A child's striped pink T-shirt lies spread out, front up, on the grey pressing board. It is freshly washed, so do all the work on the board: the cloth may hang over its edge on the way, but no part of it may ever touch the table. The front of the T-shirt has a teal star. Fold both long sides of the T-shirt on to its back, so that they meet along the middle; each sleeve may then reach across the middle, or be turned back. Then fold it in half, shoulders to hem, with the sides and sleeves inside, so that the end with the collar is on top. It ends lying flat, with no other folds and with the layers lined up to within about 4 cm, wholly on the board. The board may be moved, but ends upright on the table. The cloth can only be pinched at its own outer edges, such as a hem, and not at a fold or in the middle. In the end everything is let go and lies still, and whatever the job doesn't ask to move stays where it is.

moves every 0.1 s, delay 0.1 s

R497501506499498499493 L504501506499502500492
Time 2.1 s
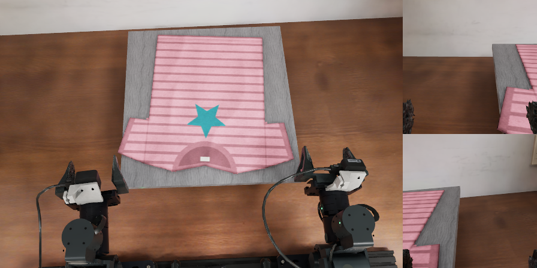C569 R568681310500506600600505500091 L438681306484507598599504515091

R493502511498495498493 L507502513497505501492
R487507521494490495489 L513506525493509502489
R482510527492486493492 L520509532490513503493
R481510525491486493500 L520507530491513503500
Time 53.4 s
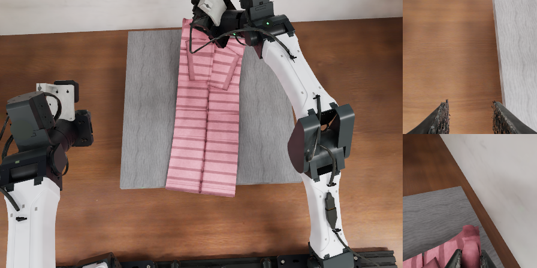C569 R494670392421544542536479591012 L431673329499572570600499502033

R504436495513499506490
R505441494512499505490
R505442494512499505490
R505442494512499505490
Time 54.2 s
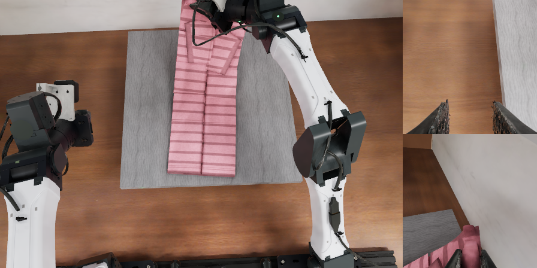C569 R495652390418534546536469588012 L431673329499572570600499502033

R499512503
R499512502
R499512502
R499512502
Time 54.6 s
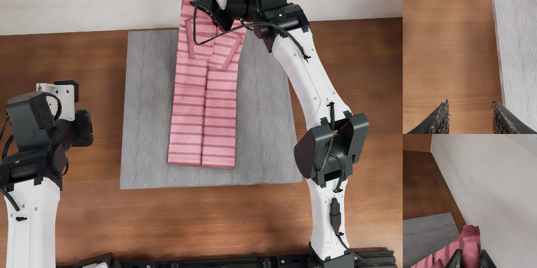C569 R495650390418534546536469588012 L431673329499572570600499502033

R499512502
R499512502
R499511502
R499511502
R499511502
R500510502
R500509502
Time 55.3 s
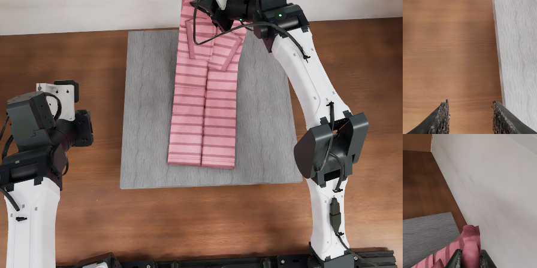C569 R495651390418534546536469588012 L431673329499572570600499502033

R500506501
R500504501
R500503500
R500502501
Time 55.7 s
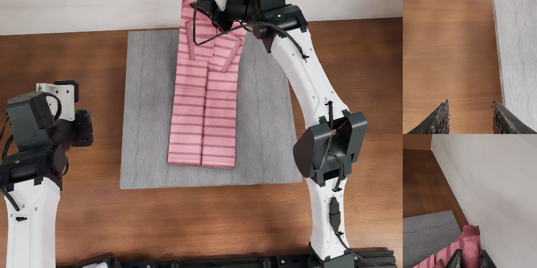C569 R495653391418535546537470588012 L431673329499572570600499502033

hold
hold
hold
hold
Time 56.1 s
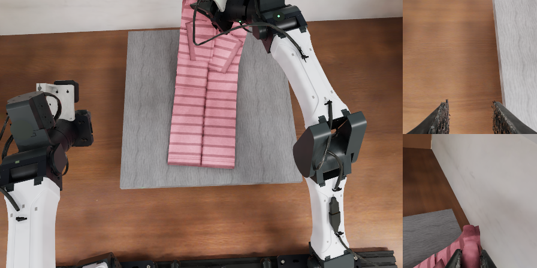C569 R495653391418535546537471588012 L431673329499572570600499502033

R498498493502499500490
R496499486504498499490
R493497472507496497490
R489479458513494497490
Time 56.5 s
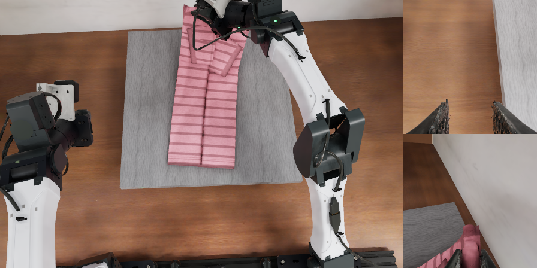C569 R495664390419540544536474590012 L431673329499572570600499502033

R488461456517493498490
R489455454520493499490
R492462453520494499490
R494472453518495497490
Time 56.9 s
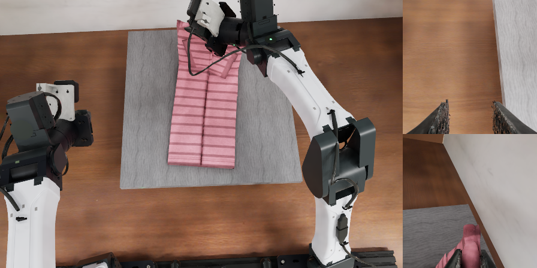C569 R491659377417535544530462587012 L431673329499572570600499502033

R494476451518495497490
R496476451519496497490
R498475452519496498490
R499478453519497498490
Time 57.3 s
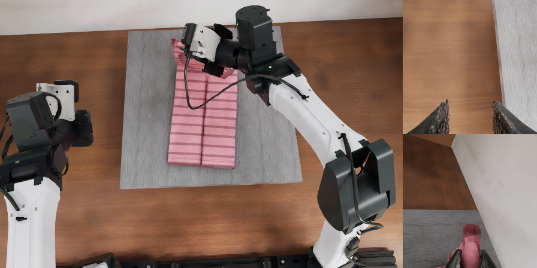C569 R489659364417533544525451584012 L431673329499572570600499502033

R499483453519498498490
R499488454518498498490
R499493455518499498490
R501497457518499499490
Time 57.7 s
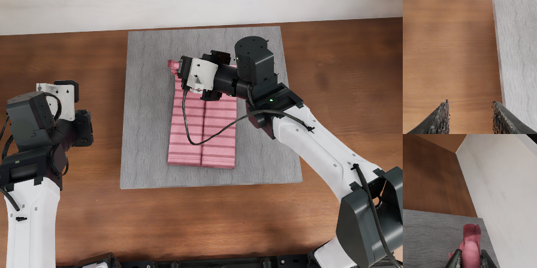C569 R487658350416528546521439576012 L431673329499572570600499502033

R501500459518499499490
R501505461517500498490
R501509462517500498490
R502510464517500498490
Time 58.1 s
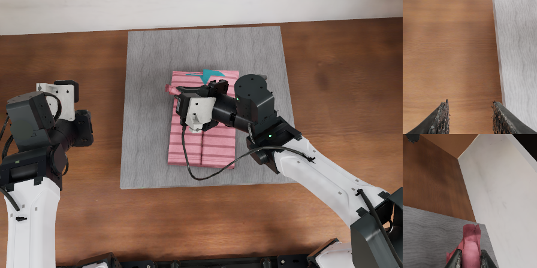C569 R486663337415522547518428567012 L431673329499572570600499502033

R502514467517500498490
R502517470517501499490
R502519472516501498490
R503510482512501498490
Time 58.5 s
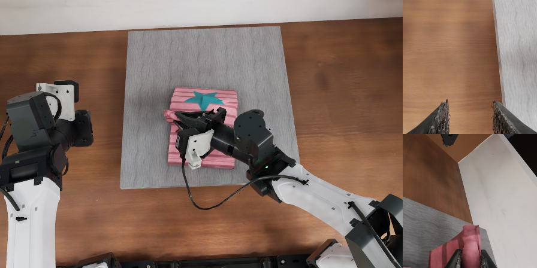C569 R486671326414515549517419556012 L431673329499572570600499502033

R503510487511501498490
R502509489511501499490
R501516487509501498490
R500519488507501497490
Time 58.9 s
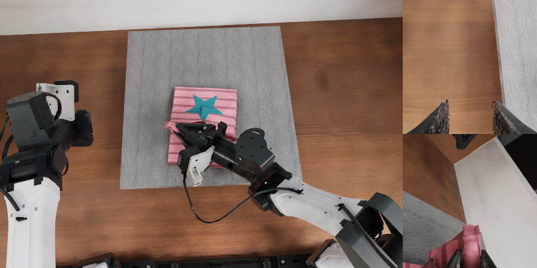C569 R486675321414510550517413547012 L431673329499572570600499502033

R501514490506501498490
R501510492506501498490
R501507494505500498490
R501506494505500499490
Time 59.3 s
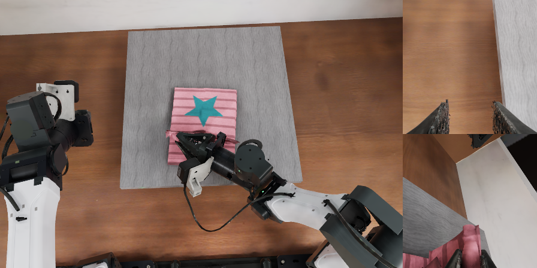C569 R486681318414509551516411543012 L431673329499572570600499502033

R500505494505500499490
R500507493505500499490
R500505493505500499490
R500503495504500499490
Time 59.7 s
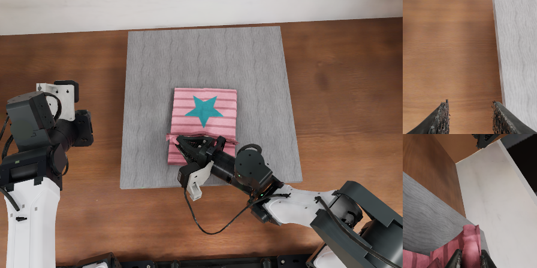C569 R486683317414508551516410540012 L431673329499572570600499502033

R500500496503500499490
R501498497
R501497497
R500497497
R500497497
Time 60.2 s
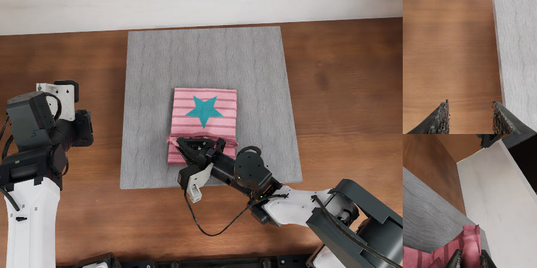C569 R486684316414508551515409539012 L431673329499572570600499502033

R500497498
R501497499
R501497499
R500497499
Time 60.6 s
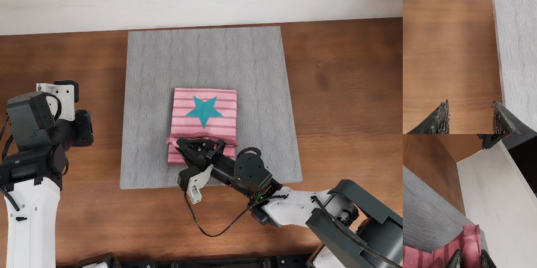C569 R486684316414508551514409538012 L431673329499572570600499502033

R500496500
R500496500
R500496500
R500496500
R500496500
R500497500
hold
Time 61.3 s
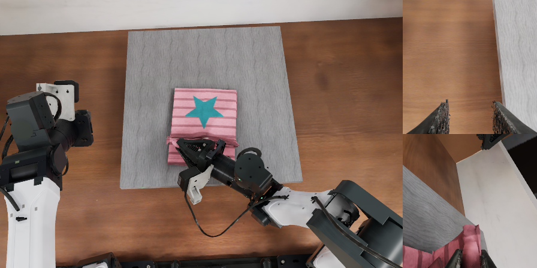C569 R486684316414508551514409538012 L431673329499572570600499502033

hold
hold
R500499500500500500524
R500499500500500500524
R500500500500500500517
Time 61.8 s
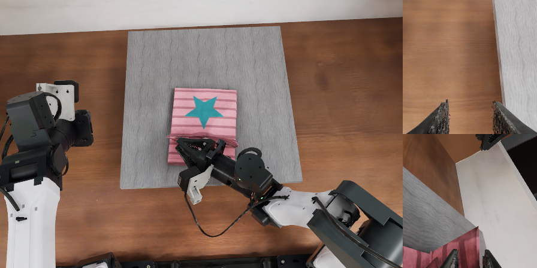C569 R486683316414507551515408537026 L431673329499572570600499502033

hold
hold
hold
R499501497
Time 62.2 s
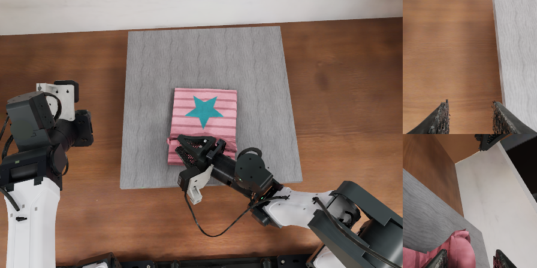C569 R486683316414507551515408537034 L431673329499572570600499502033

R499500493
R500493481
R502486470
R503485476
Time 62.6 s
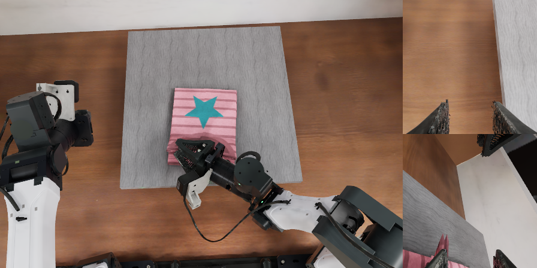C569 R485681310413508549513408538034 L431673329499572570600499502033

R513476482
R523472484499503499500
R532468487
R536468494501501503500
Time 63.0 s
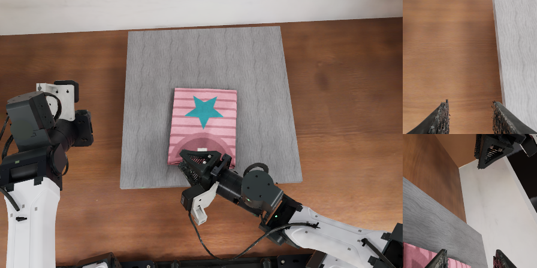C569 R490673303414509550513408538034 L431673329499572570600499502033

R538482498
R525494498
R523495496500497501500
R528501496498496499500
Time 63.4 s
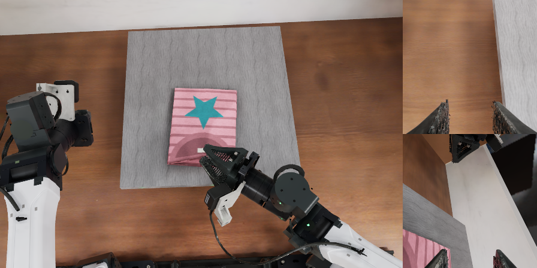C569 R502664303416505554517408535034 L431673329499572570600499502033

R537500496498496499500
R525496494499495500500
R520497492499493500500
R519501492499493499500
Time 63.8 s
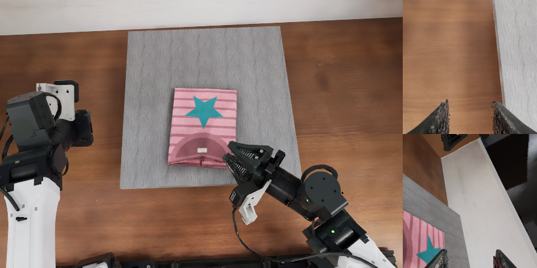C569 R514661303417505556518408535034 L431673329499572570600499502033

R520500494499494499500
R516499492499493499500
R512499492499493499500
R508499493499493499500
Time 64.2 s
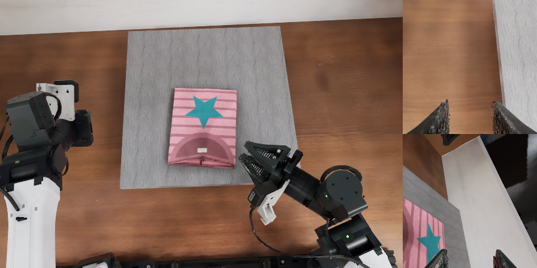C569 R522661303417506556518408536034 L431673329499572570600499502033

R505497494500494500500
R505496495501495500500
R505495496500495500500
R506496496500496500500
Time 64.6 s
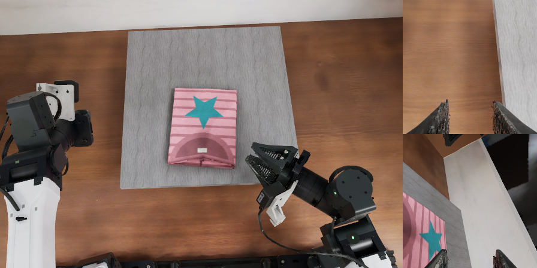C569 R525661303416506554518409536034 L431673329499572570600499502033

R506495496500496500500
R505494496501496500500
R502494497501496500500
R499494497501496500500
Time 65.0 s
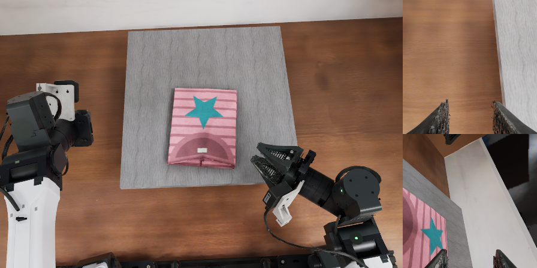C569 R527661303416506554517409537034 L431673329499572570600499502033

R499494497500497500500
R499494498
R499494499
R500493499
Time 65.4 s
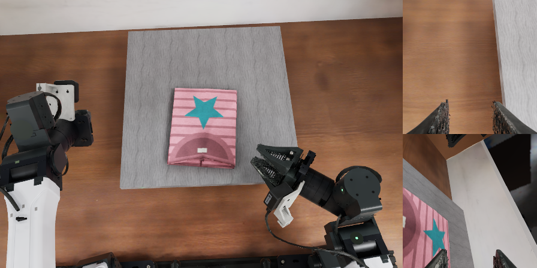C569 R527660302415506552517409538034 L431673329499572570600499502033

R500495500
hold
hold
R500502501
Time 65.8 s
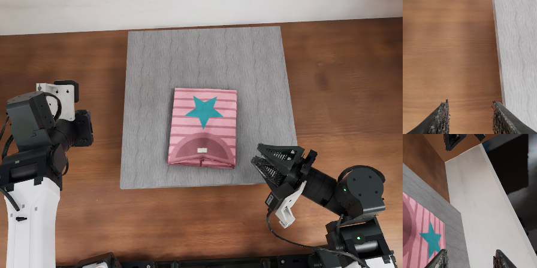C569 R527659302414505551516408536034 L431673329499572570600499502033

R500502501
hold
hold
hold
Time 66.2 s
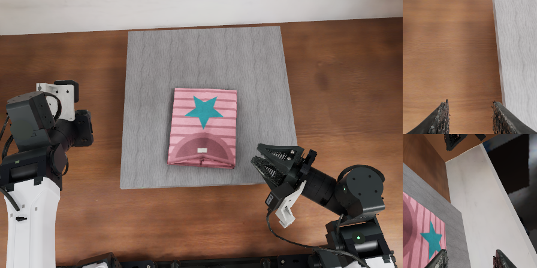C569 R527659302414505551516409537034 L431673329499572570600499502033

hold
hold
hold
hold
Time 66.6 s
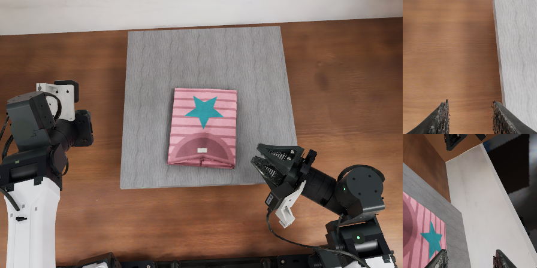C569 R527659302414506551516409537034 L431673329499572570600499502033

hold
hold
hold
hold
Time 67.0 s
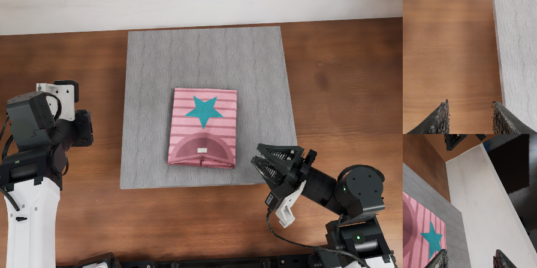C569 R527659302414506551516409537034 L431673329499572570600499502033

done
